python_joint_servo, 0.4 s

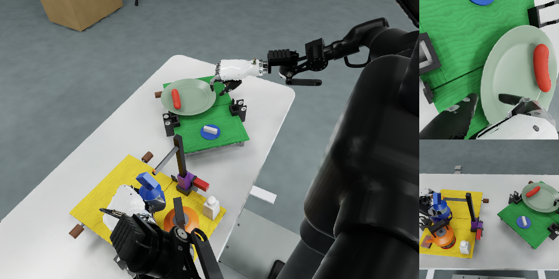R joints 33 -48 27 77 -115 -24 4, 480 -265 52, 40 40 -83, 75 37 54, 24, tips -17 120 199, -18 163 215, -29 117 165, -49 121 160, -70 124 156. L joints -57 76 -19 -118 50 -3 23, 375 212 152, 8 -71 -70, 99 12 -2, 34, tips 20 103 206, 21 167 209, 30 114 157, 51 119 153, 72 124 149. Camera 112 398 697, 33 -55 -77, -86 -51 0
right.servo_j([0.580, -0.846, 0.467, 1.339, -1.999, -0.425, 0.077])
right.gripper.move(0.024)
right.move_thumb(-0.017, 0.120, 0.199)
right.move_index(-0.018, 0.163, 0.215)
right.move_middle(-0.029, 0.117, 0.165)
right.move_ring(-0.049, 0.121, 0.160)
right.move_little(-0.070, 0.124, 0.156)
left.servo_j([-1.001, 1.334, -0.324, -2.052, 0.869, -0.061, 0.399])
left.gripper.move(0.034)
left.move_thumb(0.020, 0.103, 0.206)
left.move_index(0.021, 0.167, 0.209)
left.move_middle(0.030, 0.114, 0.157)
left.move_ring(0.051, 0.119, 0.153)
left.move_little(0.072, 0.124, 0.149)

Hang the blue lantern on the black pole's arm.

right.gripper.move(0.022)
right.move_thumb(-0.017, 0.119, 0.199)
left.servo_j([-1.006, 1.322, -0.326, -2.072, 0.867, -0.044, 0.429])
left.gripper.move(0.000)
left.move_thumb(0.020, 0.102, 0.206)
